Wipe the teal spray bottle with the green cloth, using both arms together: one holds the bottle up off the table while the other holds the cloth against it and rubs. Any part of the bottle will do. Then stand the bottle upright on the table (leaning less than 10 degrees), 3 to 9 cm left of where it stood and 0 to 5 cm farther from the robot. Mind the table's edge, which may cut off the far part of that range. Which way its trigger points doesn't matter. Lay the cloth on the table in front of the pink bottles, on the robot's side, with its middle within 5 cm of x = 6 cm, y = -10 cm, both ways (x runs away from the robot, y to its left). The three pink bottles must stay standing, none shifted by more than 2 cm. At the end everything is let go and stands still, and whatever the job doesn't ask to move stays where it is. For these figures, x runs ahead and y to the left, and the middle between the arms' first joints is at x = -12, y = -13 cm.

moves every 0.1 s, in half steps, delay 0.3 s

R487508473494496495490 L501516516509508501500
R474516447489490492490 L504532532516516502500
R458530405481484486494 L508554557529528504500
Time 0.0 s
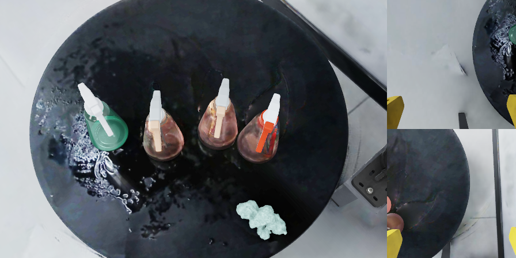C567 R563606367473590534579500562094 L425604255471588537578500562094

R453542374473480483500 L507558579540538509500
R458548358473482480500 L502558596551544512500
R463548357475486480500 L498550605557548517500
R468548360478490479500 L496544611560550519500
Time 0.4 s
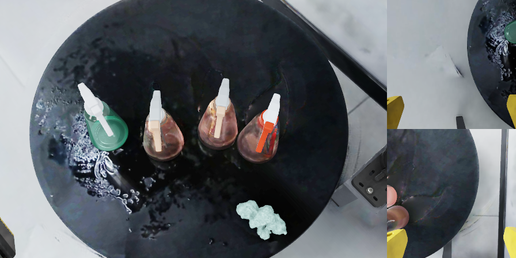C567 R555610357474593525571501571085 L426615260476586545583494555094

R470550364481492479500 L499538613562552520500
R472550368485496477500 L499532613565552520500
R471554370486498475500 L501534614565552520500
R469558373487502473500 L505540612565552520500
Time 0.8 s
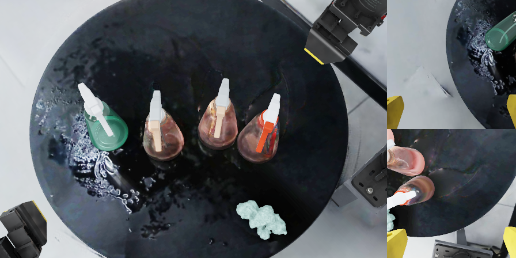C567 R545618333481598510558503581085 L428631272487574566592485535094

R469562376488506472500 L510540609565554520500
R467562379492512474500 L515534605566554521500
R462562379494516478500 L519530600568552522500
R463570381496520482500 L532530592570552523500
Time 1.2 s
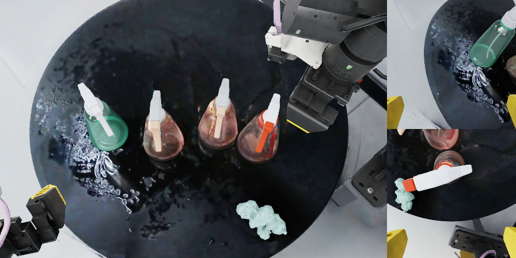C567 R538626310492600502551502586085 L429646285502556583598481510094

R462576383497524488500 L540530584570552523500
R467596402496530495500 L538512567562544520500
R474614417496534499500 L532494551553536519500
R485608452497530500500 L519468531541524518500
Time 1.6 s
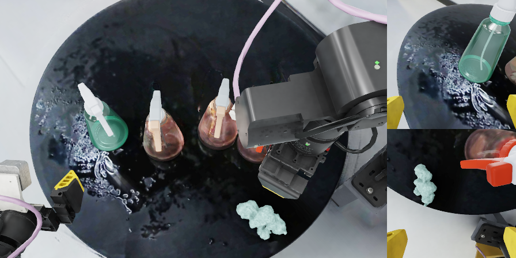C567 R531637290502600501552498585085 L432660299521534592597485484094

R486588472498522503500 L510462520529516514500
R487550488498516506500 L503466512520510510500
R491522491498508503500 L504478508511508505500
R498508493 L504488505506506502500
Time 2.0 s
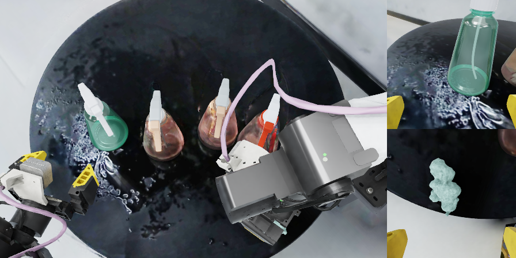C567 R529655281504600500562498578085 L436662304531519593595495470094

R505506496 L504494505
R511506498 L502496504
R513506499502502494500
R513506499502502494500 L502504501
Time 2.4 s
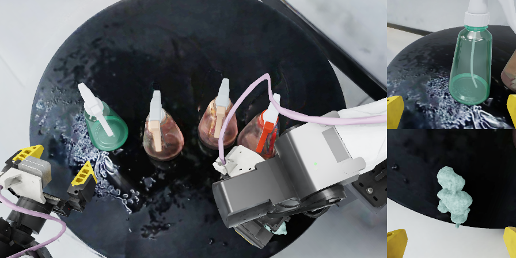C567 R526657280499600498565502576085 L436660305532515593595499468094

R512504501502500494500
R512504501
R510502503
R506502502
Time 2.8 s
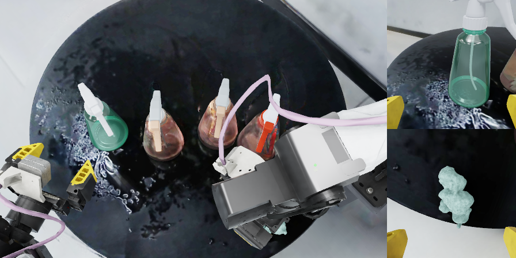C567 R527657280500600499565501576085 L436660305534515593594499466094

R504500501
hold
hold
hold
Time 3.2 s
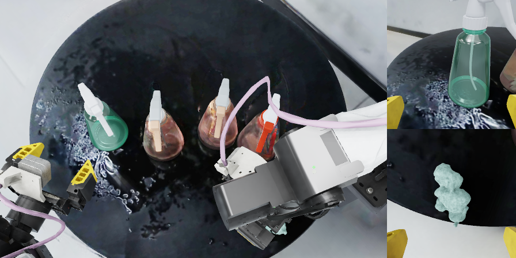C567 R528658280502600499565499576085 L436660306534515593594499466094

hold
R501526496500496500500 L516510519498516499500
R503554490500492500500 L533520539497532500500
R501584488499492502500 L556528563497544500500
R493600485499490504500 L574534571494550501500
R481590486496492509500 L573530566494536498500
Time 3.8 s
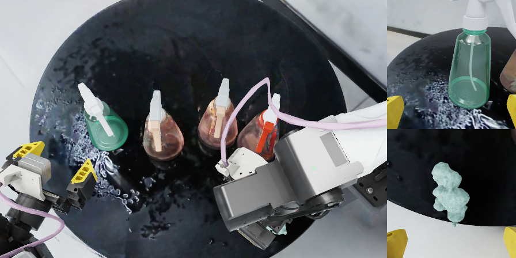C567 R530661280504600500564497576085 L437660309538514591592499461094

R472578487495494514500 L565522557494522498500
R467552488494496515500 L546514536495508496500
R468536489495498514500 L526510526
R473518490496498512500 L505504516
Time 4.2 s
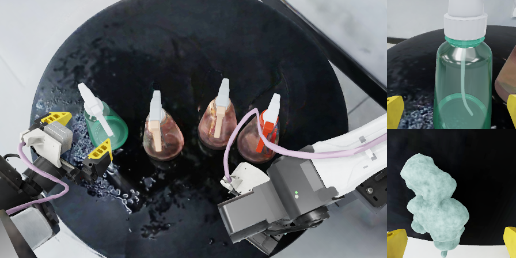C567 R533676280508600501562494578085 L448663322557515581582500442094

R478510494497498510500 L493500510
R485504497498498506500 L488498506500494503500
R488502496 L489500505
R490502497 L489500505
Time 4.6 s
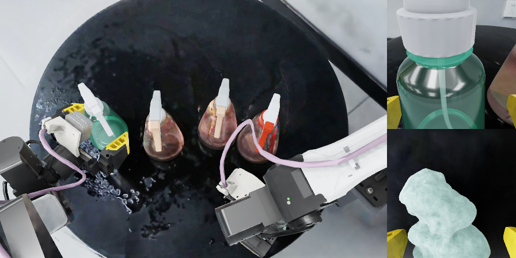C567 R530681279504600500562497578085 L453665325560516579580497440094

R490502497 L490500503
R491500499 L493500502
R491498499 L494500501
R494498498500498503460 L494500501502498501460
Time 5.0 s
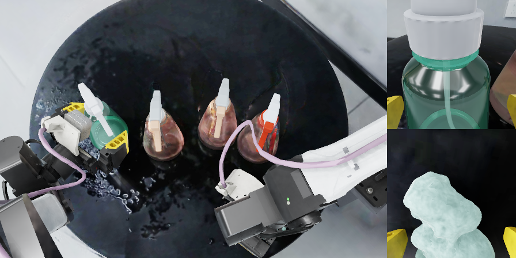C567 R530681279504600500562498578085 L453665325559516579580497441094

R496498499500500503460 L497498500502500501460
R497498500500500503460 L497498500502500501460
R497498500500500500460 L498500499500500500460
R499498502500500500460 L498498499500500500460
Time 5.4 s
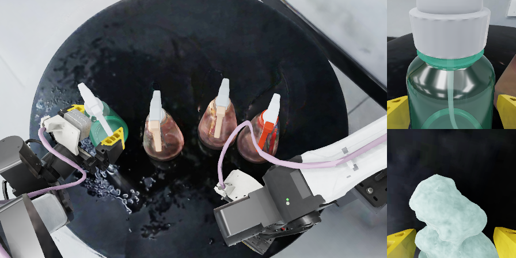C567 R529681278503600499561499579052 L452665326558517580581498442063

R499498502500500500460 L498500499500500500460
hold
hold
hold
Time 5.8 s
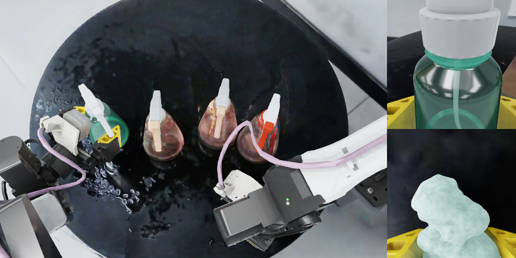C567 R529681278502600499561499579051 L452665325558517580581498442063

hold
R499474502 L502482497
R499450502 L499464494
R484402505491488506490 L497424488
R469360512480476510490 L495386484
R445338522469464522490 L494354478
R432340529464454529490 L497348473506500502490
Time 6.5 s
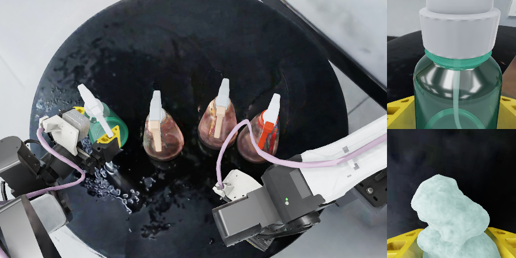C567 R528677278503600499560499580051 L451664325557518580582496442063

R426358533467444538490 L505362462
R423370531468438544490 L511374451
R417374529470436558490 L515384435
R410368528472436569490 L522388422498502496490
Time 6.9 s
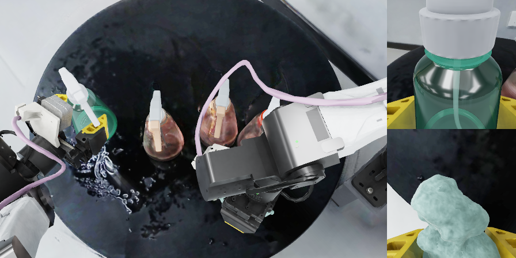C567 R514653284488598485546519587051 L449642322555516582583500444063

R407372526479436576490 L529398410
R401368524483436584490 L537410398498502496490
R398374522488436591490 L540426391496504495490
R398384522495438592490 L540434391495504494490
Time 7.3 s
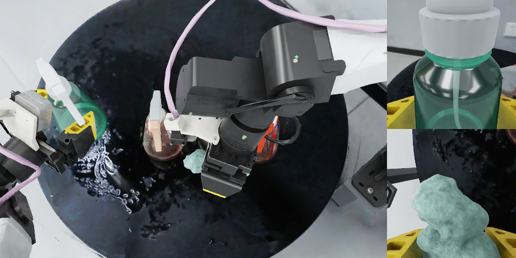C567 R501636292470590468515538591051 L449624313553516583584501446063

R399402523500440592490 L538448407495504494490
R400410521505440595490 L538462421494506491490
R401418517508442597490 L532482449494506491490
R402422515511442600490 L525494469494506491490
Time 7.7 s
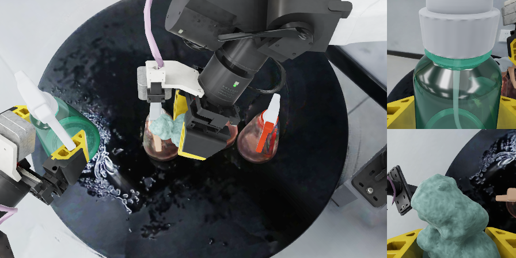C567 R487621299448572455477539589051 L452611298551516585586503448062

R415432505513450591490 L520498483498506493490
R428440497511456580490 L518494486500506497490
R454448491506468559490 L517492487501506498490
R474452491504478542490 L517490487503506500490
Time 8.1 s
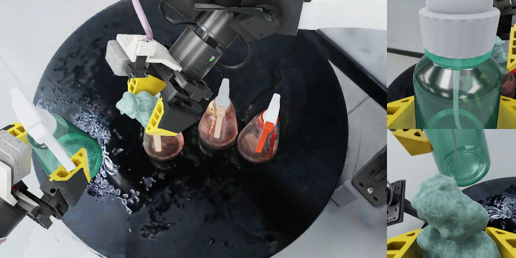C567 R473616304436553444446520581051 L454610293551517584586499448062

R488456493500486530490 L514488491504506498490
R492462497499490522490 L510488493504504501490
R495468496497492518490 L506494495
R497470498497494515490
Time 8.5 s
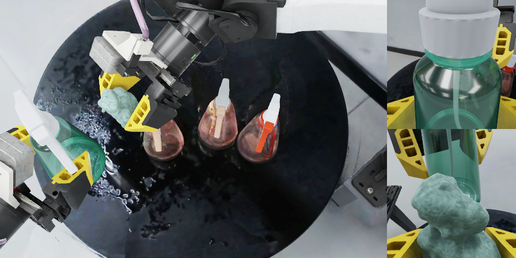C567 R468614303433543439435507576051 L455609292553517583585498447062

R497476498498494513490
R498484499500496507490 L499504502
R501490498 L499504502
R500494500
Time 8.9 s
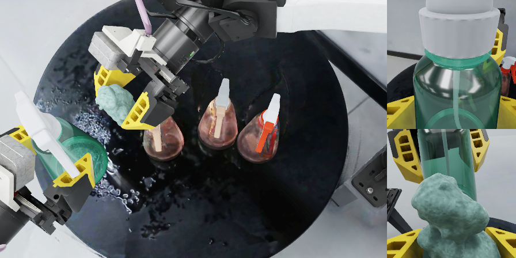C567 R467611303433538437433503574051 L456608292554516583584499446062

L499504502
hold
hold
R502506501
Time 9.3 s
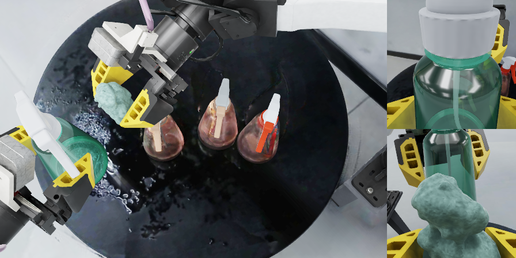C567 R467609302433537436432502573051 L456608292554516583584499446062

R502506501
R502506501
R502504501
hold
hold
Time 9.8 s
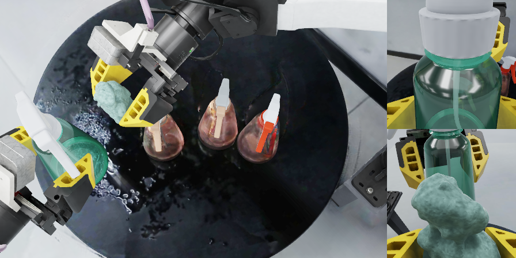C567 R467609302433537436431501573051 L456609292554516583584499446062

hold
hold
R490488476
R479478450
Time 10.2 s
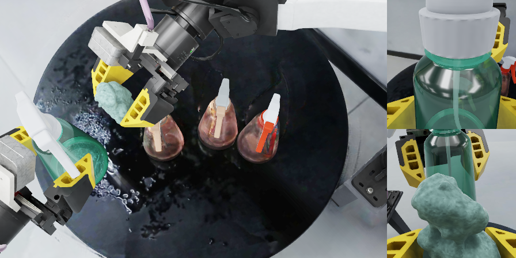C567 R467610302433537436432502573051 L456609292554516583584499446062

R467470444
R460472439
R465502460496502495490
R474530478496506492490
R483560490497506490490
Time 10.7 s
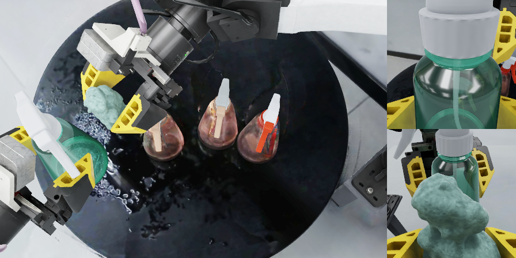C567 R464603296432536436431498572051 L456608292554516583584499446062

R487574491498504493490
R490584490
R491584489
R490564490
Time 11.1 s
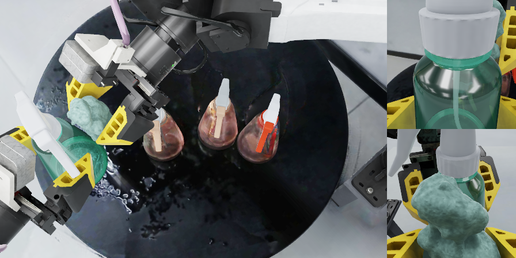C567 R462607294432537437432501573051 L456609292553516583584499446062

R491550491 L504496498
R490522490 L504494498
R489508487 L504494498
R489486485 L504494498
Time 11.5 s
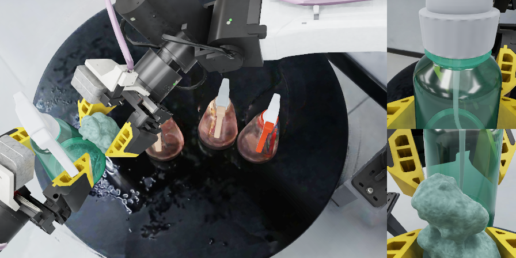C567 R462617294432538437432502574051 L455610292552517584585499447062

R486466482 L504494498
R484448481 L504494498
R485438477 L507494498
R489456475 L507494498
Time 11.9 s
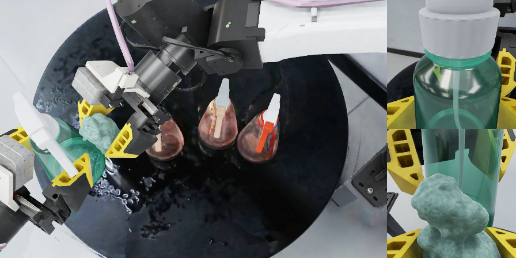C567 R461616295432538437433502574051 L454609292552517584585499448062

R490478470 L504496498
R494512474498498493490 L503496500
R495534476497498490490
R497556480498498493490
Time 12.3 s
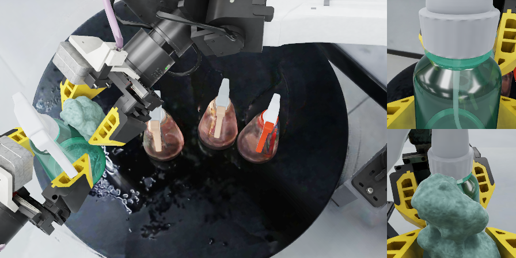C567 R459604294430535438433498574051 L455609292553516583584499446062

R499578482498498493490
R502592484498498493490
R507586483499496494490 L504494501
R508560479 L504492501
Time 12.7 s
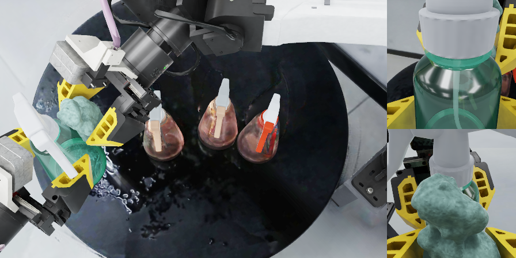C567 R459607295430536438433499575051 L455610291552517584585497447062

R506542478 L504490501504504501490
R506516475499494502490 L507490500504504501490
R506498475 L507490500504504501490
R504474471 L507490500504504501490
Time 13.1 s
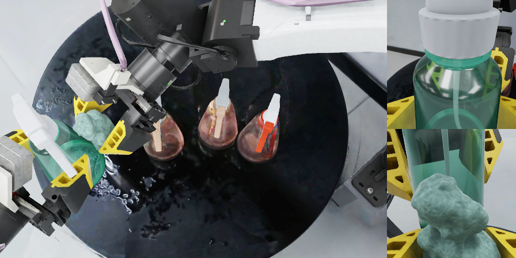C567 R459618296431538439434502575051 L454610292552518584585497448062

R502454470 L507490500504504501490
R499436467 L506490499504504501490
R496426465499494504490 L504496501
R496444465499494504490
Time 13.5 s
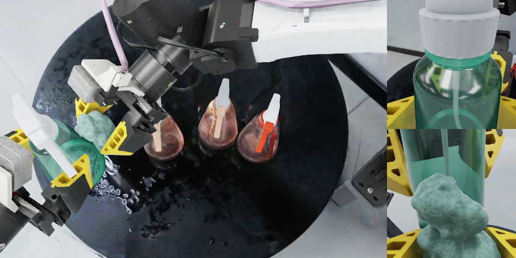C567 R460617296431539439434503575051 L455609292552517584585498447062

R498466466
R498500469498496496490 L494504501
R498520472498496496490 L494504501
R499544474 L494504501
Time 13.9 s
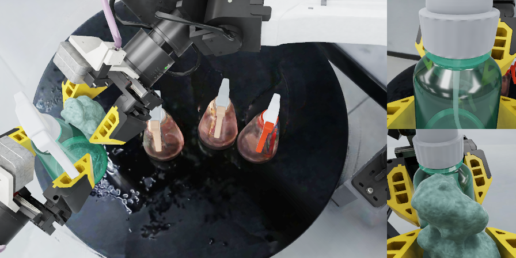C567 R459605295430537438434500575051 L456608291554515583584499445062

R502564477498496496490 L494504501
R505580479498496496490 L494502501
R509580481
R508558479
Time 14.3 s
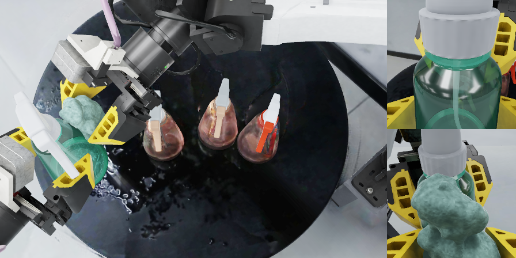C567 R459608295430537438434500575051 L455609291553516583585498447062

R506536478499494504490 L502496501
R506506475499494504490 L502494501
R507490473499494504490 L503494502
R506468472499494502490 L504494501504504501490
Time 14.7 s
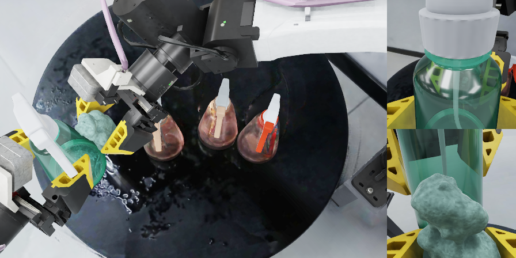C567 R460619297431539439435503576051 L455610291552517584585497448062

R502448470499494502490 L504494501
R501428468499494502490 L503494500
R498420466499494504490 L502500501
R499440464499494502490
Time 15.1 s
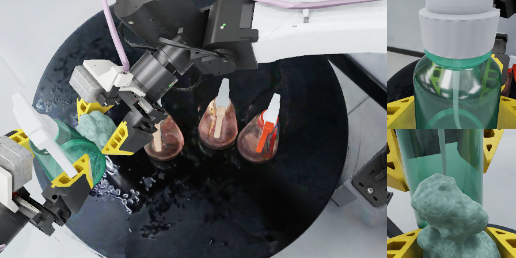C567 R460618297431539439435503576051 L455609291552516584585498447062

R500466466 L499504502
R500492470498496496490 L494506501
R498508472499496494490 L493506502
R496514475498496496490 L492506501
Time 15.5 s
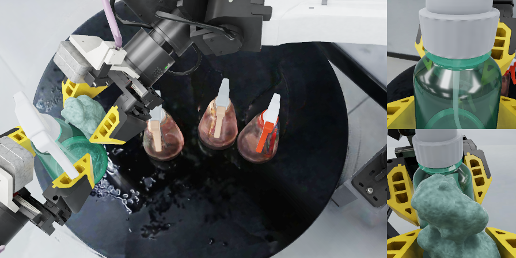C567 R459605295430536438434500575051 L456608291555515582583499445062

R496514475498496496490 L493506500
R500500500500500500490 L494504501
L494504501
L494504501
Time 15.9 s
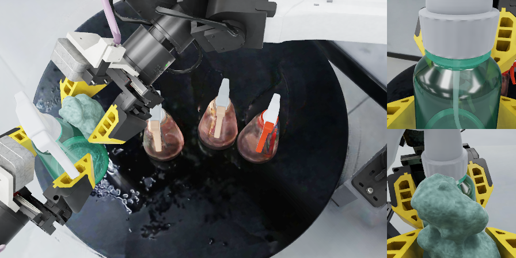C567 R459604295430537438434500575051 L456608292555515582583499445062

L494504501
L496502499
L497502500
hold
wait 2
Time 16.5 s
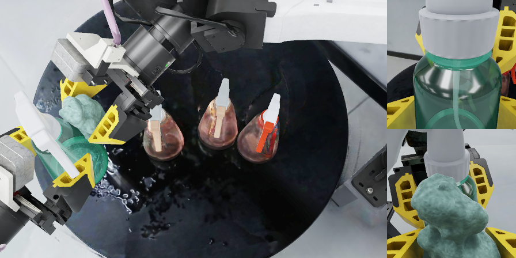C567 R459604295430537438434500575051 L456609292554516583584498446062

R527506507507500498490 L491510513500498500490
R553514516511500495490 L480520525500494500490
R595542522527506483490 L459536549502488501490
R628556524542510473490 L445548566502484504490
R630568515555512461490 L439560577502482504490
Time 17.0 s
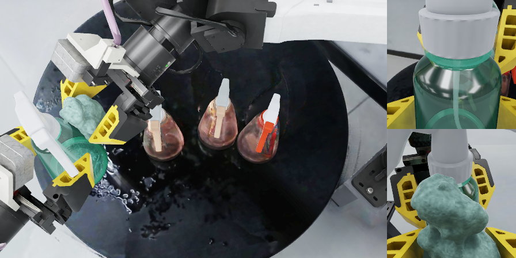C567 R461606295432539438433500574051 L454610293553516583585497447062

R620584501563510451490 L435564579502480504490
R605614488565506438490 L436562577506480505490
R601640477565500428490 L437558576508480506490
R597656486564494425490 L444562570510482507490
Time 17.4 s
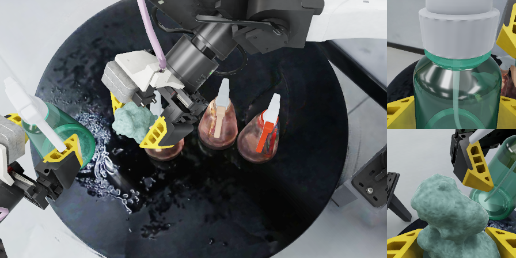C567 R477613296436560452436494577051 L446620304547518586588494453062

R587664496564490425490 L450566565510484510490
R579670503561484430490 L463572555512486511490
R576666504556482437490 L473576544513490512490
R570660506549480449490 L485582531513494512490
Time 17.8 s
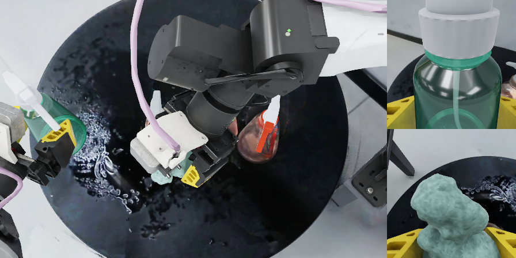C567 R490634288463588471430495571051 L437635314540520590592491461062

R566662508543482455490 L496592519513496509490
R552650513533486465490 L503590510511496508490
R534632515525490476490 L505580506510498507490
R521596515517494487490 L505554506510498510490
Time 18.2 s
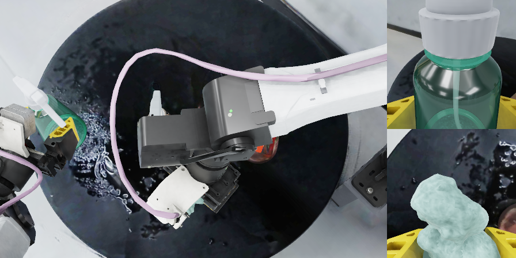C567 R499659286492599491422500563051 L434650320536519591593494464062

R512570514511496495490 L504536505510498510490
R512548511507496498490 L503520502510498507490
R514538508505496496490 L504516501508500506490
R517528507505498494490 L504510498506500505490
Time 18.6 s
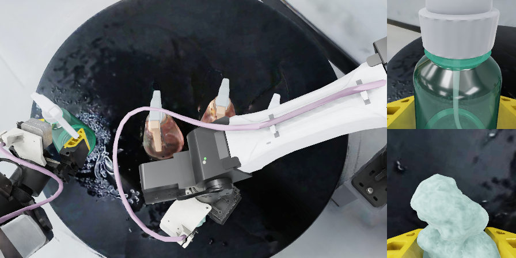C567 R501676287501600499420501560051 L435663321536519591593495465062

R521522508504498491490 L505506496505500504490
R524518508505498489490 L505502496
R526518509505498489490 L505504496
R526518509505498489490 L505504496
